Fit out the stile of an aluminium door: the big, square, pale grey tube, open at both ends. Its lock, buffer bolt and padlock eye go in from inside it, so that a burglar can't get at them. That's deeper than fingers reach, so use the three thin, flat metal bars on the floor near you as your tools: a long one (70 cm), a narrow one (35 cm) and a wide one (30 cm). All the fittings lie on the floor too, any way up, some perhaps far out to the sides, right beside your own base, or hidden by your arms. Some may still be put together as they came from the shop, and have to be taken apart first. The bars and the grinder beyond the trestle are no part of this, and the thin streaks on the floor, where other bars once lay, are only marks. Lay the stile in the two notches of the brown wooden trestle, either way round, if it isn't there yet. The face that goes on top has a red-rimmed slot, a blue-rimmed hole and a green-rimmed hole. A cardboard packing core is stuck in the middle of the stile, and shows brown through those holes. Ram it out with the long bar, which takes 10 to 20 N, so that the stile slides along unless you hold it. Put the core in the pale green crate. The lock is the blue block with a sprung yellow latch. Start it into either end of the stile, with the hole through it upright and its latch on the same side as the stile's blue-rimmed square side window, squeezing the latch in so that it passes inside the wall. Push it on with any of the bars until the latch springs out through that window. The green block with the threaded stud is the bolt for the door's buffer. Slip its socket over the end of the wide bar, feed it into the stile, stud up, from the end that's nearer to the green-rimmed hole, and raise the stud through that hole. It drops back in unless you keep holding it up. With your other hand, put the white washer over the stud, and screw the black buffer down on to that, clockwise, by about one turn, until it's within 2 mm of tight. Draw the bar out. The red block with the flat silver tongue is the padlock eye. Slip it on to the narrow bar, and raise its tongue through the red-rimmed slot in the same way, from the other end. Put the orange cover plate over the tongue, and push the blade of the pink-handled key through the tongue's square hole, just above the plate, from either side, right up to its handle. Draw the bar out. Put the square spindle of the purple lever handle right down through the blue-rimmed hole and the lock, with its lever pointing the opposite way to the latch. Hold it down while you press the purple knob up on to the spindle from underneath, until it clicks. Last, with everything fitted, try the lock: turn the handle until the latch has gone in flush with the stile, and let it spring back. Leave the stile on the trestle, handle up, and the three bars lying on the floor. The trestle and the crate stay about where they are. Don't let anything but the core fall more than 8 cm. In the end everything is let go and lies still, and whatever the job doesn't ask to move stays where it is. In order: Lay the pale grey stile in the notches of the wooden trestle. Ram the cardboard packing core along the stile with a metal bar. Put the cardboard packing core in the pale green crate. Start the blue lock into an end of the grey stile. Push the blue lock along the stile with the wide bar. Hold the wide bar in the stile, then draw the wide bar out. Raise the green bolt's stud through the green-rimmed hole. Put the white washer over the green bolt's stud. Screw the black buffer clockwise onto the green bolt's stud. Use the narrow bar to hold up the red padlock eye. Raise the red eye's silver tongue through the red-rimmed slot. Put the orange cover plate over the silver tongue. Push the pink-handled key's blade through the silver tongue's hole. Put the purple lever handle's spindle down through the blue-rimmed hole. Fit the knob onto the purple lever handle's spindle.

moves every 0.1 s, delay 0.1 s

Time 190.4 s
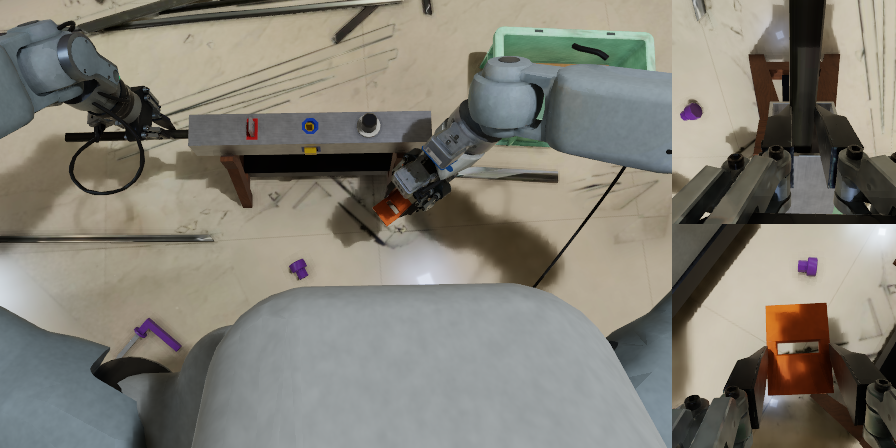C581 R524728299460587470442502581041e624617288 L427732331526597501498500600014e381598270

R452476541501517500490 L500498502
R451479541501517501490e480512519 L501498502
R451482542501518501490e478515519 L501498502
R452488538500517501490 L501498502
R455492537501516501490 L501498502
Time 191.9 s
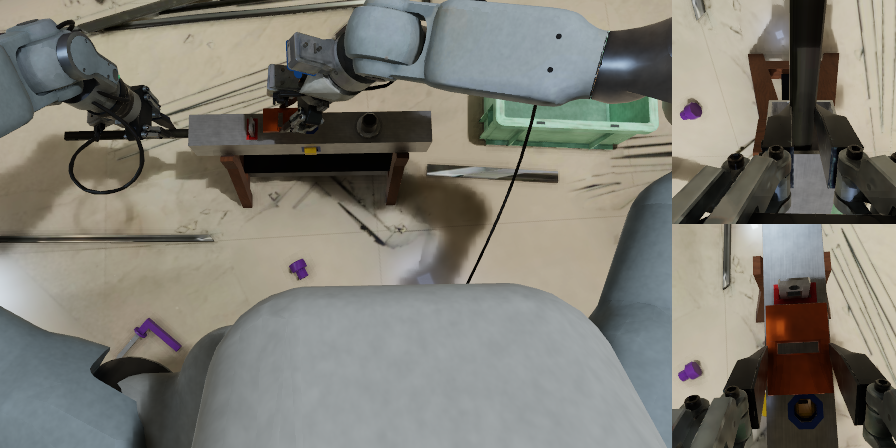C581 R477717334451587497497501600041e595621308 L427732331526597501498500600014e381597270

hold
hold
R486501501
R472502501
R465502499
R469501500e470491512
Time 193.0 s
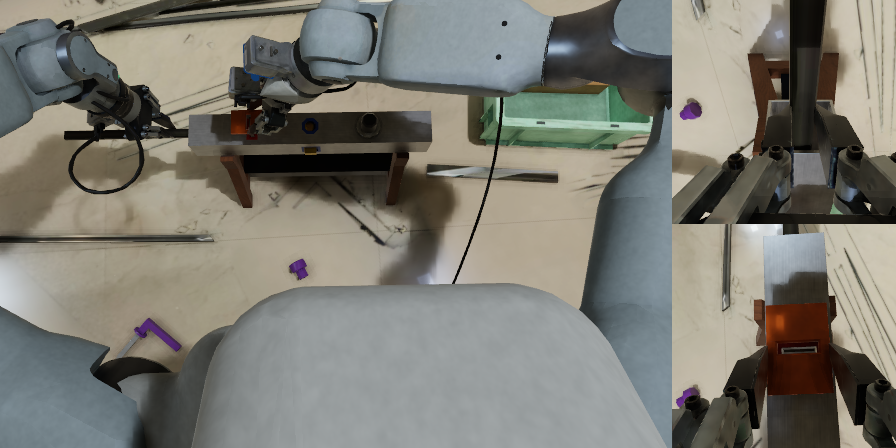C581 R463718333450587498497501600041e582619313 L427732331526597501499499600014e381597270

R500511501e492491503
R500511500e490488503
R502511502
R501511501
R500510499
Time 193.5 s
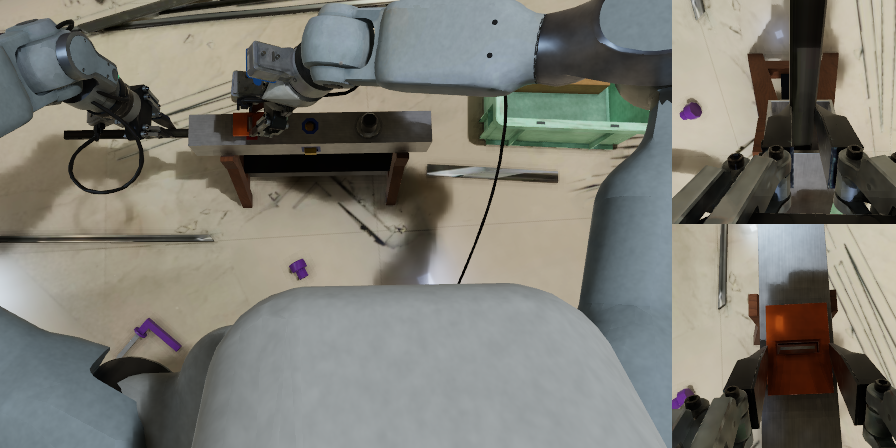C581 R463722334450587498497501600041e579617313 L427732331526597501499499600014e381597270

R500506499e493492502
R500505499e491490502
R501506502
R500508501
R499508500
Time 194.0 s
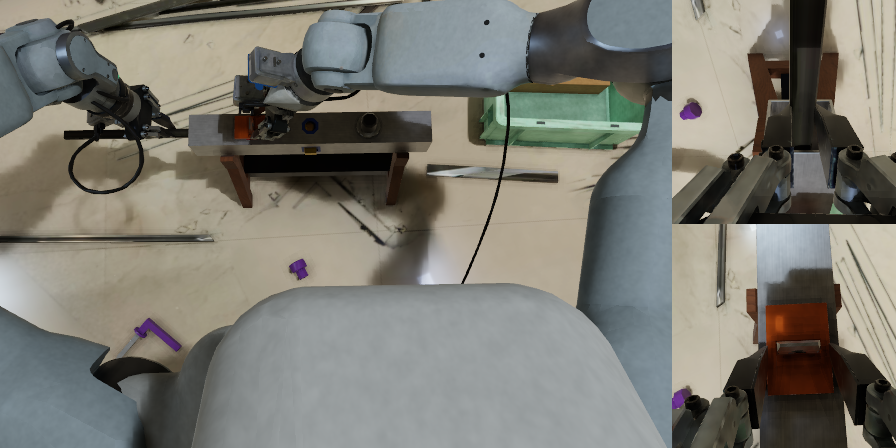C581 R463726334450587498497501600041e577615314 L427732331526597501499499600014e381597270

R500505499
R500502500e497497501
hold
hold
hold
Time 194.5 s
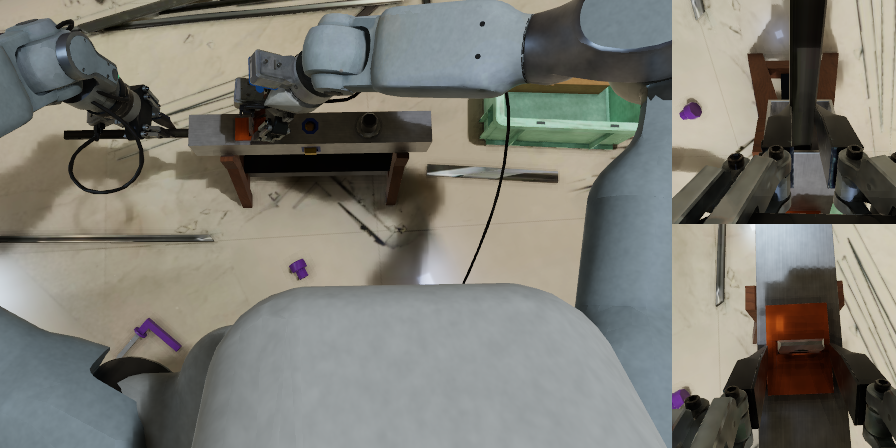C581 R463727334450587497497501600041e576615314 L427732331526597501499499600014e381597270

hold
R500500500500500500516
R500500500500500500516
R500500500500500500514
R500500500500500500505
hold
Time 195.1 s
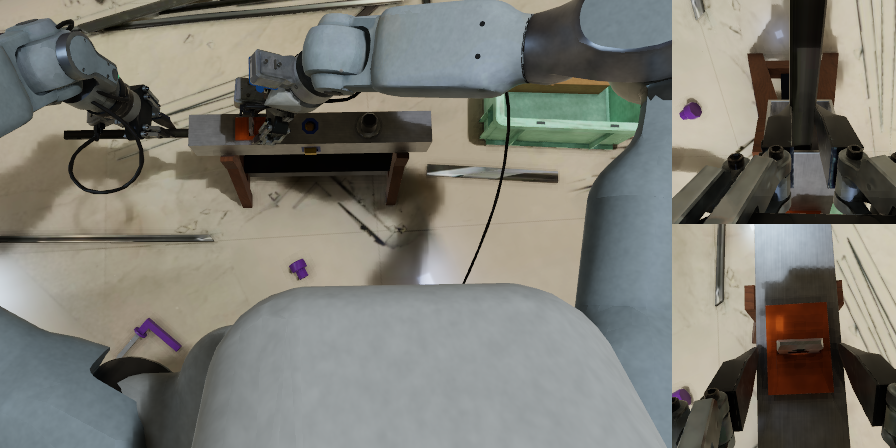C581 R463727334450587498497501600055e576615314 L427732331526597501499499600014e381597270

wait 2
R501480499 L500500500500500498490
R502461499 L500500500500500495490
R522464488503504502514 L500500500500500496490
R543479475505507503514 L500500500500500497490
R555497460503506503510
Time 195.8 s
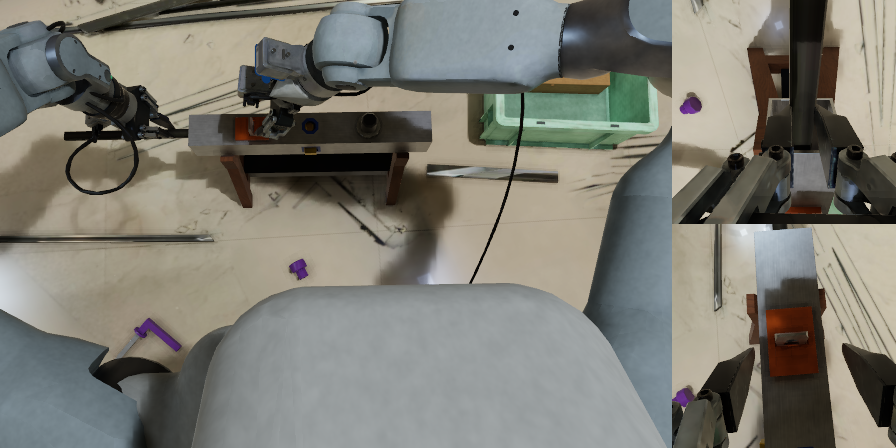C581 R469716333449586504503497600064e585609311 L427732331530595501499499600014e380598269

R552502457503505503500e554491471
R552510459502505502500e548493470
R553515461502505501500
R552520463501505501500
R550523462500505502500
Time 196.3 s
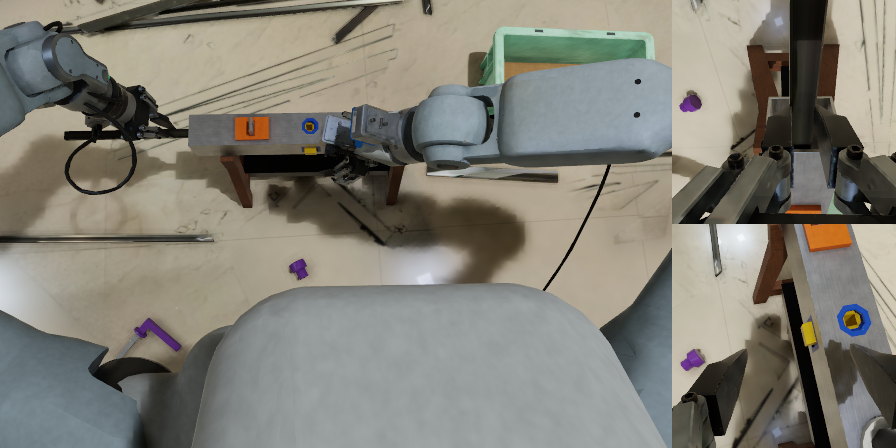C581 R498719318446583516514490599070e613607296 L427732331531595501499499600014e380599269

R549527463500505501500
R549529464500505500500
R547531465499504500500
R548532466499504501500e530516453
R548534467499504500500e528516451
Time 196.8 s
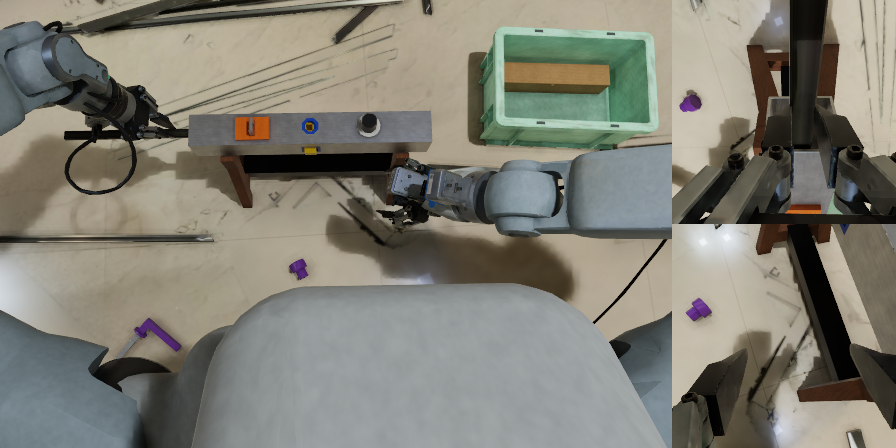C581 R523733304446581522521487597070e631612278 L427732331531595501499499600014e380599268

R548537467498504500500
R546536469498504500500
R549538470498504499500
R549538471498503500500
R550539471497503500500e508509473
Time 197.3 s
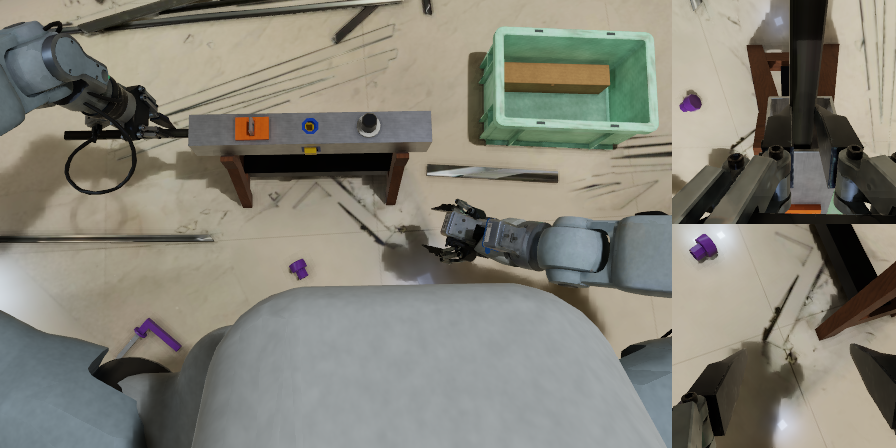C581 R546749291446581525527488596070e641618259 L427732331531595501499499600014e380599268

R551539470497504499500e506510477
R550538471497504499500
R549537471496503500500
R551537470496502500500
R550535471496502499500
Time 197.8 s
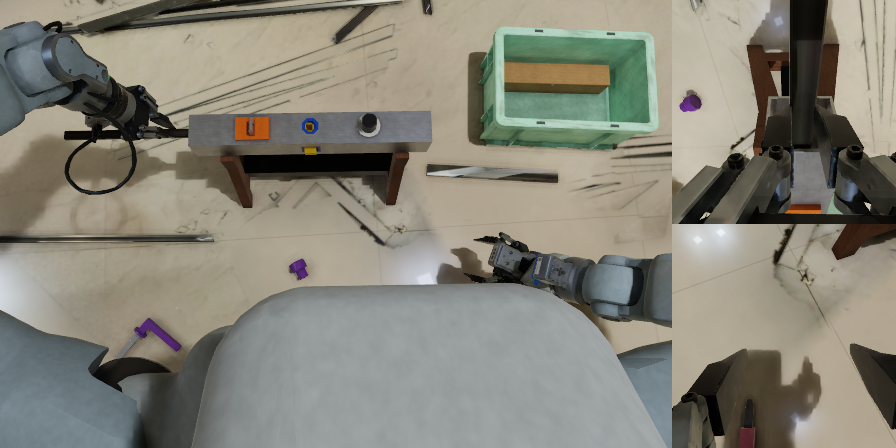C581 R570767278446581524532493595070e643622252 L427732331531595501499499600014e380599268

R548532472496502499500e499515498
R541527475496502500500e499515497
R536523479497502500500
R528517483497501500500
R523514486498501500500
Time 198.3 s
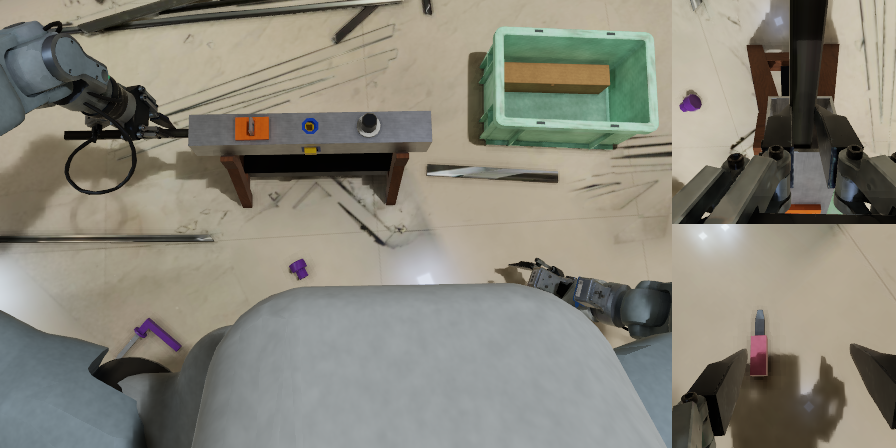C581 R590780268446582521535499594070e642629253 L427732331531595501499499600014e380599268

R515509491
R510507493499501499500e501504494
R504503497e501502493
R502501498
R501500498
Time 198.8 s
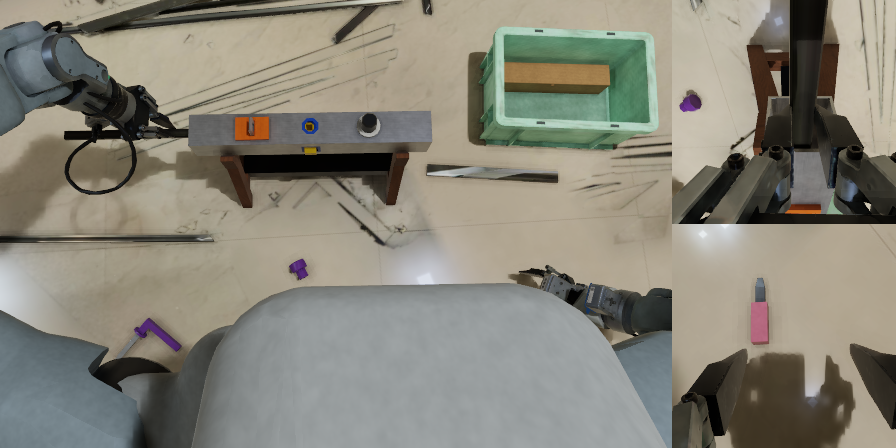C581 R596784265446582521537500593070e642632253 L427732331531595501499499600014e380599268

R501500498
R501500498
hold
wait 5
R490509493500500500471
R482517486500500501471
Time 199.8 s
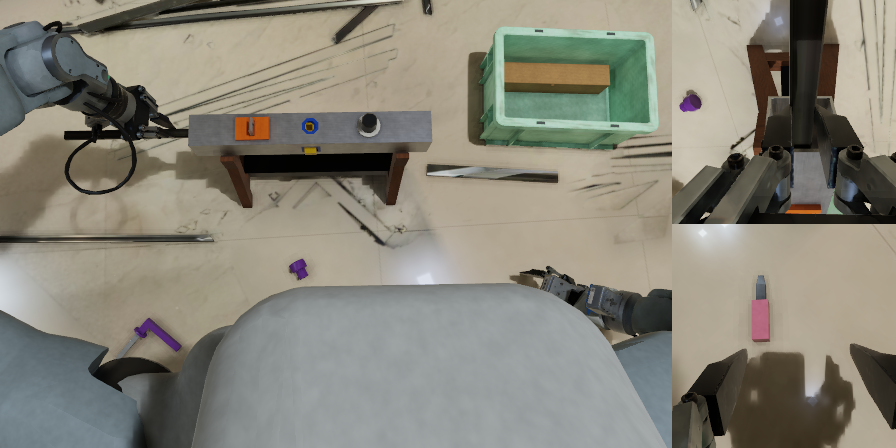C581 R596784264447582521537500593066e642633253 L427732331531595501499499600014e380599268

R478518482499500501479
R486513488499500500494e496515499
R489513496e497513498
R491513503
R493512505
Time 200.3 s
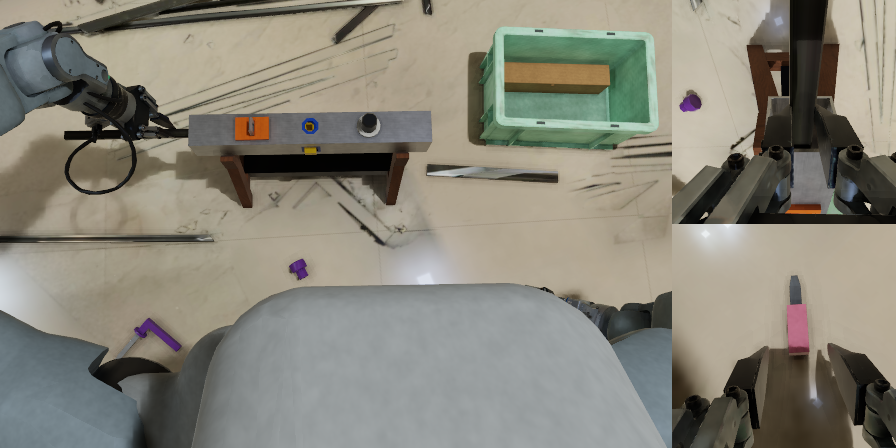C581 R588791258446582520537501593041e639640254 L427732331531595501499499600014e380599268

R495510504
R496509503
R496508503
R496507503e499507496
R497507504e499506494
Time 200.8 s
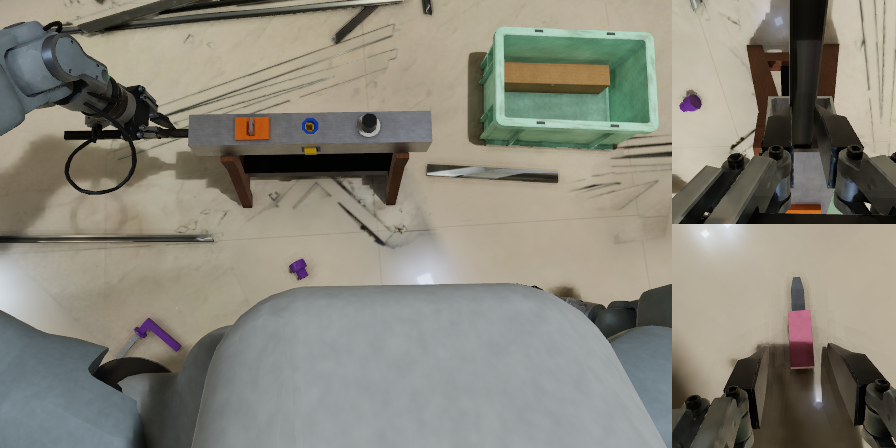C581 R585796259446582520537501593041e637645257 L427732331531595501499499600014e380599268

R497506503
R499504502
R499502502501500500460
R500501502501500500460
R500501501500500500472
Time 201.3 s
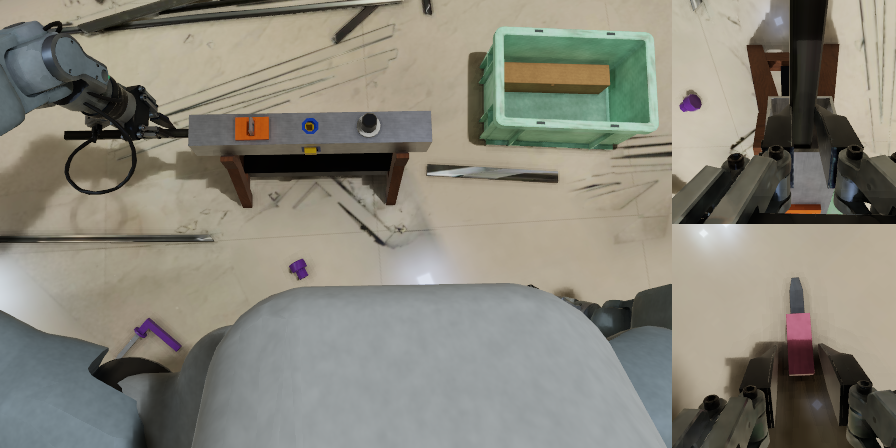C581 R584798260447582521537501593028e637647255 L427732331531595501499499600014e380599268

R499501502500500500486
R499500502500500500486
R499500502500500500486
R499501502
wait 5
R498482503501500501490
R496464504502500501490
R480458516509498502490
R461460528516496505490
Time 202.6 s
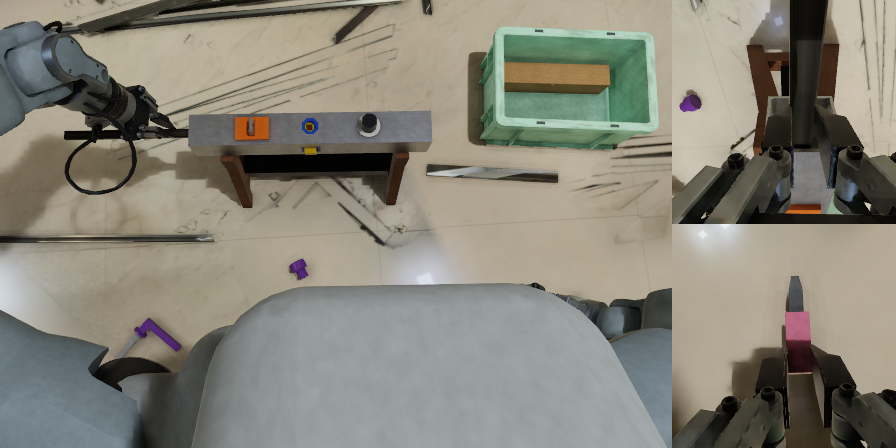C581 R584791261447582521537500593016e640641253 L427732331531595501499499600014e380599268

R453460534517495506490e505492488
R458461533516495505490e505492487
R459461533515496504490
R458460532513495504490
R459458533511495503490
